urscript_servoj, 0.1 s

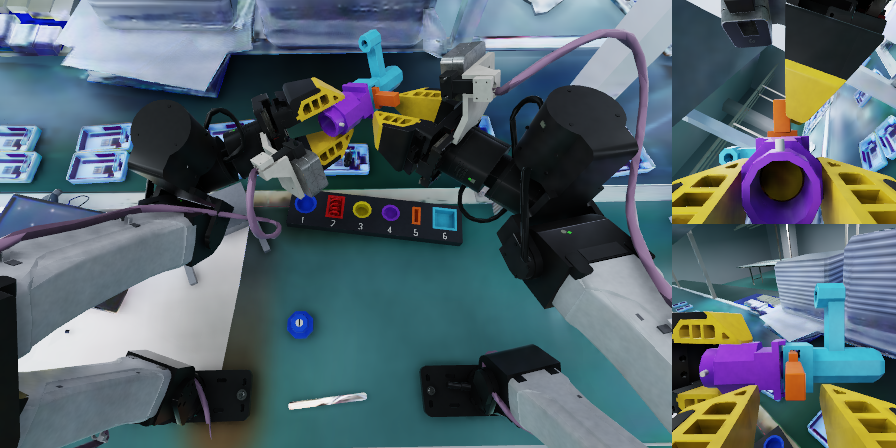R joints 11 57 33 18 -37 5, 304 -70 282, 67 74 -7, 73 -67 -14, 37. L joints -18 84 33 65 52 52, 304 -8 278, 31 -94 15, -38 -27 -89, 38. Camera 22 2 590, 41 -1 -91, -2 -100 0
servoj([0.1940, 0.9911, 0.5795, 0.3169, -0.6429, 0.0817]) # right
rq_move(155) # right
servoj([-0.3216, 1.4626, 0.5769, 1.1362, 0.9125, 0.9092]) # left
rq_move(152) # left

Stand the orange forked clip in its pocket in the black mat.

servoj([0.1987, 0.9950, 0.5915, 0.3618, -0.6211, 0.0856]) # right
rq_move(152) # right
rq_move(201) # left
